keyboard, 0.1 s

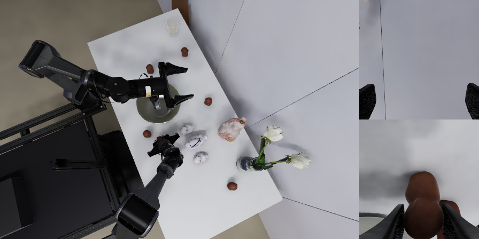R -93 905 114, -33 85 41, -82 -4 -57, 35. L 23 578 261, 95 23 21, -21 -1 98, 88. Camera 953, 0 97 23, 100 0 0

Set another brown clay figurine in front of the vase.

R> r4 x35
